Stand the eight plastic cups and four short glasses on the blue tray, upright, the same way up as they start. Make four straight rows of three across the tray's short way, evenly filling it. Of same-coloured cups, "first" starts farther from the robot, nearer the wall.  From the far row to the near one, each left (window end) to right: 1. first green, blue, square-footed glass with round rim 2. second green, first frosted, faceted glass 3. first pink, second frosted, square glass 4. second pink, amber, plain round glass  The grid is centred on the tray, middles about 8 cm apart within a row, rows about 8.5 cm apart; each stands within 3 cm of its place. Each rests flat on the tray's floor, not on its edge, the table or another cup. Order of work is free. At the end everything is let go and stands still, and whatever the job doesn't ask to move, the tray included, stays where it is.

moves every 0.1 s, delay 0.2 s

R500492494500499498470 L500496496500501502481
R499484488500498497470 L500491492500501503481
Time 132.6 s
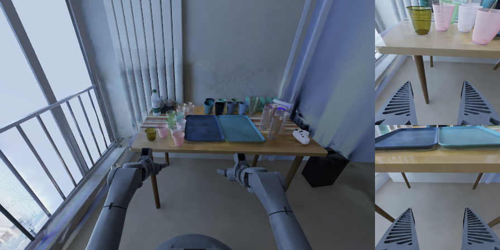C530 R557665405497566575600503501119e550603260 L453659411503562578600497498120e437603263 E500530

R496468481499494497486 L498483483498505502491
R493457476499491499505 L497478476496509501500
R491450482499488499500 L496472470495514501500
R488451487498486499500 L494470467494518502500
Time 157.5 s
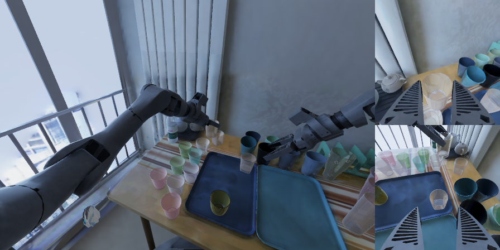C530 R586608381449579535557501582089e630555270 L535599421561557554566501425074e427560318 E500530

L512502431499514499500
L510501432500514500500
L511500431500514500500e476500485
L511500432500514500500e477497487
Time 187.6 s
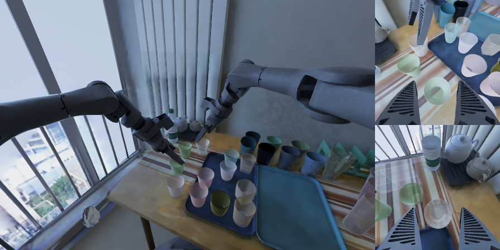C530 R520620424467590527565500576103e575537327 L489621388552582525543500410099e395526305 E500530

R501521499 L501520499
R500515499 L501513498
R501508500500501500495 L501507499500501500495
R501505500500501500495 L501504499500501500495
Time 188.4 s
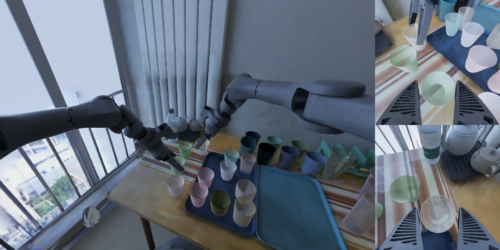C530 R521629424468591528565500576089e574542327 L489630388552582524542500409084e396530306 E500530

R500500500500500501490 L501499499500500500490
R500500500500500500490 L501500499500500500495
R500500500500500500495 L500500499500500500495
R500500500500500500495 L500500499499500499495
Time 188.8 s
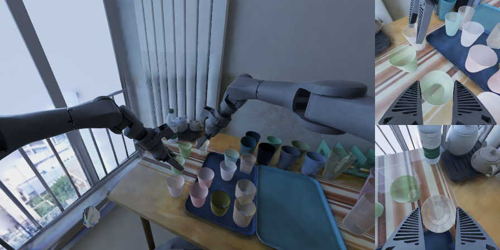C530 R521629424467590528565500576082e575542326 L489630388552582525542501409080e396530306 E500530

R500489500500501500495 L500500500499500500505
R500478500500501500505
R504456497500503500500
R508442493500506500500
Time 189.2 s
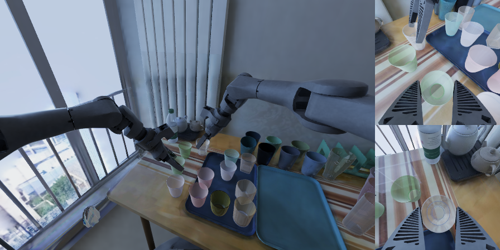C530 R520626424468591527565500576082e577540326 L490630388552582524542500409080e396530306 E500530

R521443481501508499500 L500489500
R532452470501510499500 L500478500
R542473461500510499500 L505458501501501500500
R545492457499510499500 L509446501501502500500e500484500
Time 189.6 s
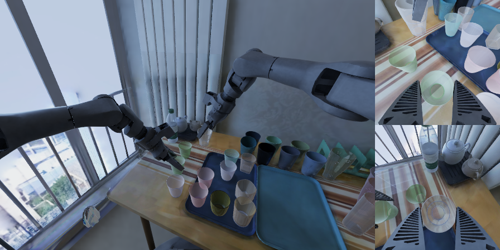C530 R525604417470590532573500568082e586534324 L490626387552582524542499409080e396528307 E500530

R548505452498511499500 L525446502501503500500e509486509
R549504452499512499500 L538457499500503500500
R552504450500512499500e561495452 L554472499500504500500
R552502451500512499500e559488445 L561483501500504500500
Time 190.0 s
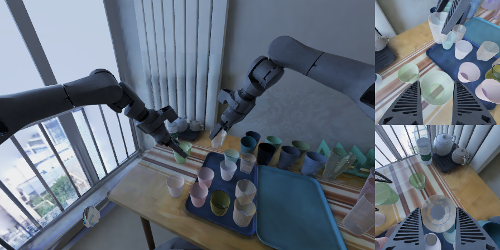C530 R540601398475590534582501558082e606536313 L498607387553582522539500408080e400524310 E500530

R550493456502512500500 L564498499500504500500
R547494457502510500500 L561505500500503500500
R537498465501507500500 L546525497
R527500474500505500500 L532540497499502500500
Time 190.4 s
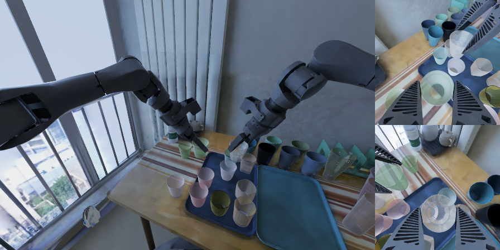C530 R558602379480591538589500545082e624535295 L521604389554582521536500407080e412524319 E500530

R513499488 L515540498e512515506
R505499497 L506530500
L502514502
L500506501
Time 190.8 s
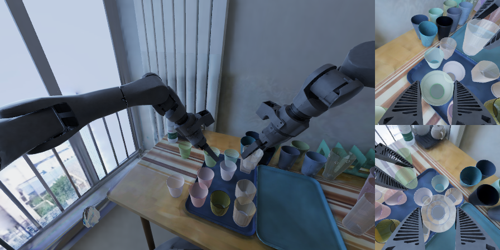C530 R565602372482591538591500542082e630534285 L529617387554582519534499406080e420529323 E500530

L500501502
L500501502
hold
hold
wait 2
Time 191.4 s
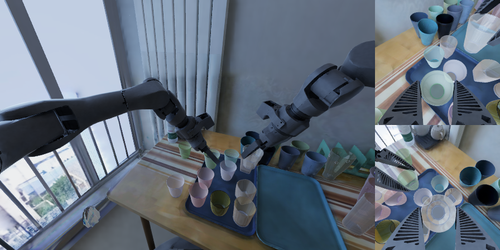C530 R565602372482591538591500542082e630534284 L529619388554582519534499406080e420530323 E500530

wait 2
R499513500500500500508 L500507500500500500508
R499525500 L499513499
R499545498 L499517499
R500558497 L499518500
R499552495 L499515500
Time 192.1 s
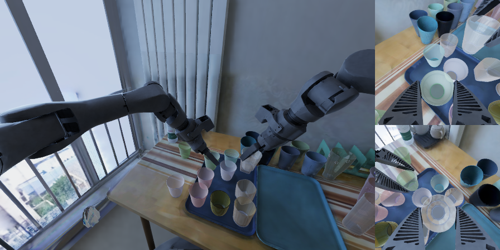C530 R565610374482590540591499541082e630537283 L530623387554582519534500406081e420532323 E500530

R499539495 L500512500
R499524497 L500508500
R498516497 L500505500
R498508498 L500502500
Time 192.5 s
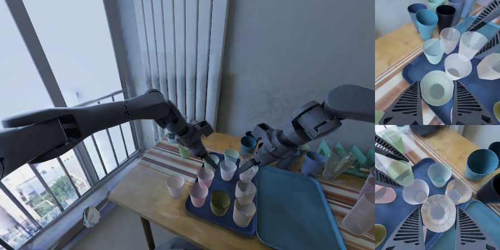C530 R565626373482590539591500541082e630542281 L529628387554582519534499406081e420534323 E500530

R499505498 L500502500
R499503499500499500514 L500501500500500500514
R499503499500499500513 L500501500500500500508
R499491498500499500509 L500494501
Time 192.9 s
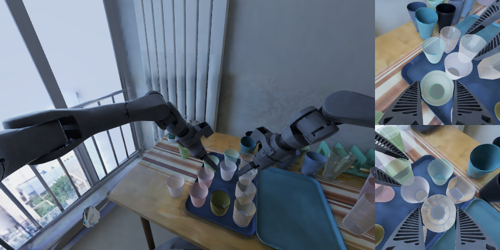C530 R565627373482590539591500541086e630542281 L529629387554582519534499406085e420534323 E500530

R499480498 L500487500
R487472499501497499500 L497478502
R475471498502494500500 L495473503500498500500
R452481494503489501511 L487477511500496500517
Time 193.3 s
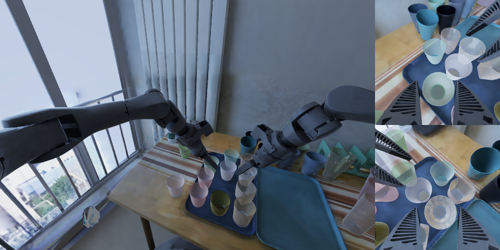C530 R563622371482590539591500542094e629541282 L529625388554582519534500406088e420533323 E500530

R439492491504486501511e487512523 L481483517500496500517
R430498489504483503506e484517526 L473490524500494500511
R430507482502482503500 L467494530500492500500
R430505483502482503500 L465498532500491500500
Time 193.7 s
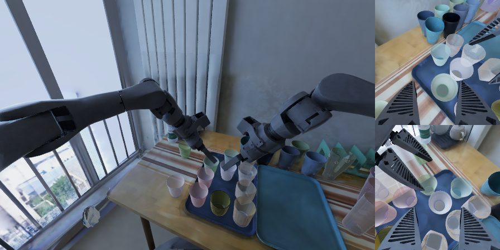C530 R541616370473588540582499557104e625543290 L523618394553582522539500408104e418530323 E500530

R429501486503481503500 L465497533500491500500
R429501486503482503500 L466497533500491500500
R430502485502483503500 L465497533501491500500
R431503485502485503500 L469497529501493500500
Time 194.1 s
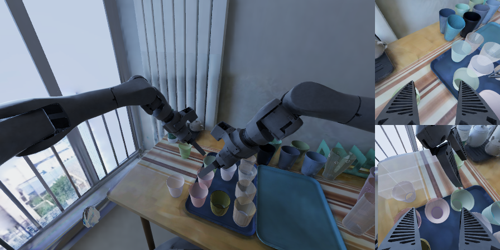C530 R514616365460584536566499575104e617549300 L510618406550582528550500413105e416528322 E500530

R432503486501487503500 L473497525500495500500
R448505489500491502500 L480498519500497500500
R464506492500495501500 L487497514
R483504496 L495497506
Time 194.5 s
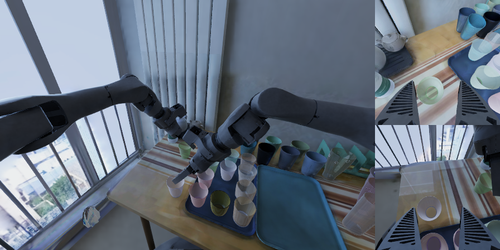C530 R490617361451582530552500585104e606553310 L499618416547582532557500418105e416527322 E500530

R494502499 L499497503
L501498500
L501498500
hold
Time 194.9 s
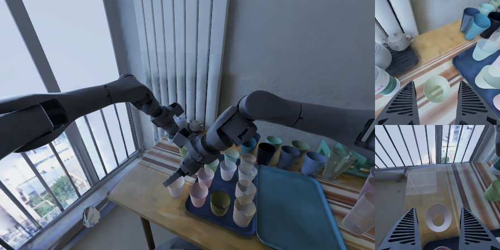C530 R486618360451582529551500586104e601555312 L498618418547582533557500418105e416526322 E500530

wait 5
R500512500 L500511500
R500523500 L500523501
R498527497 L499530500
R498525497 L500529500
R498518497 L500521500
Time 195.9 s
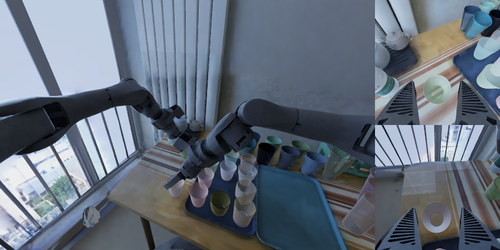C530 R486625361451582530551499586104e601557311 L498624418547582533556500417105e417528322 E500530

R499512497 L499514500
R499505498500499501495 L499508500500499500495
R499502498500499501495 L499506500500499500495
R500501498500500500490 L500503500500500500490
